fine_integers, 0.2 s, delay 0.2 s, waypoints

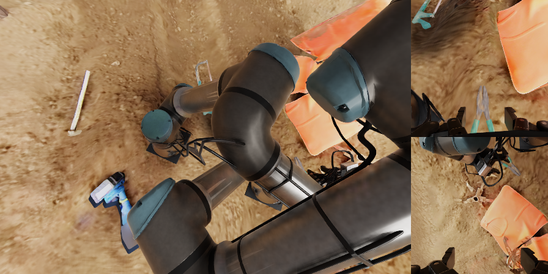R 210 -301 677, 33 -50 -81, 19 87 -46, 87. L 126 -396 268, 39 31 -87, 63 -78 0, 56. Camera -146 -16 995, 29 14 -95, 40 -91 -1
20955,-30107,67677,1431,26740,-7086,8744,12611,-39552,26770,-27147,-9582,-7281,5575

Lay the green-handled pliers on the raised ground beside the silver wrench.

done
